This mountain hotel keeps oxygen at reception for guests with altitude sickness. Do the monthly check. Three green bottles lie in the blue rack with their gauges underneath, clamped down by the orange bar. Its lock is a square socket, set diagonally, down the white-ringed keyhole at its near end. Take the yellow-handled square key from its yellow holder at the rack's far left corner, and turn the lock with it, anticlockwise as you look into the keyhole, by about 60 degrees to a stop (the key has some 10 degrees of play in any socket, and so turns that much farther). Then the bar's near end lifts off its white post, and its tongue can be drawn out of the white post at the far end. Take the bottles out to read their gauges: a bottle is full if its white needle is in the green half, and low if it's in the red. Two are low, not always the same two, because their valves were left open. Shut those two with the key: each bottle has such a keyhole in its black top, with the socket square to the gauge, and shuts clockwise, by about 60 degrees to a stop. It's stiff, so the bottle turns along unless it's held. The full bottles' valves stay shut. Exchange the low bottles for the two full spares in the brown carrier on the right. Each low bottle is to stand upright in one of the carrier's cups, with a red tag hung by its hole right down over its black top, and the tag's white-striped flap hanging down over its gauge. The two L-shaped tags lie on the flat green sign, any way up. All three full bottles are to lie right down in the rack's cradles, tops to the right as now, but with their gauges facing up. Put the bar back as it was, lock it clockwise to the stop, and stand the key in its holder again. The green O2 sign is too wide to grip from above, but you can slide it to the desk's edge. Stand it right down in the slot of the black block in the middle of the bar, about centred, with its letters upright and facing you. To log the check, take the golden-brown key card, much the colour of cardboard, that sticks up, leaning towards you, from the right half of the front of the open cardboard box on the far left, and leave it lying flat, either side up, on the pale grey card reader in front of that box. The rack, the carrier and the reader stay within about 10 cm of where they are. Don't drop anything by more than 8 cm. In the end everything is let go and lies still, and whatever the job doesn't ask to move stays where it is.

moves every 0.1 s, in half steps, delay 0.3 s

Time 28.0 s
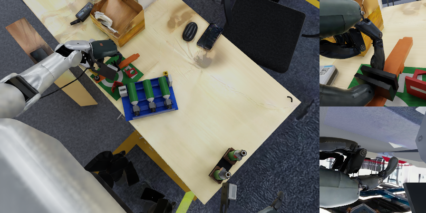C573 R577682229548582532564443551097e492665165 L453714362526595483420511441018e394653308

L496504504499500501531
L494504500499500501520
L494504500499498501507
L496504499499498501505
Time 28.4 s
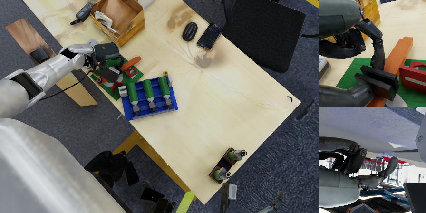C573 R577682229548582532564443551097e492665165 L454717362527595482420512441034e397653310

L494504497
L496504499
L496504499
L496504499
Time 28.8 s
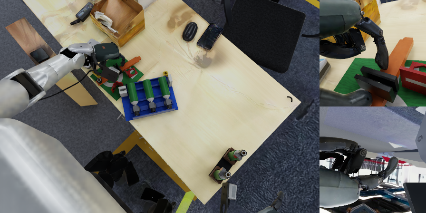C573 R577682229548582532564443551097e492665165 L454717362527595482420512441037e397653310

L496504499
L496504499
L496504499
L496504499
L496504499
L496504499
L496504499
L496504499
L496504499
L496504499
L496504499
L496488499
L497470500
L516442493506504511500
L534424486510508521500
L548440452522520531505
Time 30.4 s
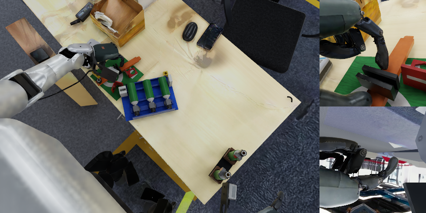C573 R577682229548582532564443551097e492665165 L453715362525595481420509440037e394652310

L557464424532528541505
L552490404534534537508
L545502400534536529508e500506492
L536514394534536526509
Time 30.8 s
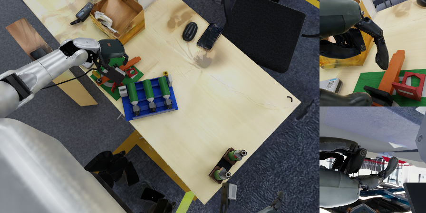C573 R577682229548582532564443551097e492665165 L460704353498600494414495450038e389652308

L533514397532538524508
L526510421523528517507
L523502449514518509506
L514498480507508501505e508496511
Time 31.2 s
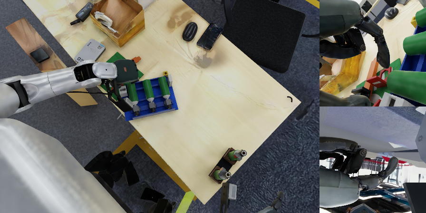C573 R577682229548582532564443551097e492665165 L466707333478595523406485471045e390653306

L511494492e504494513
L504492504
L506494500
L506496500
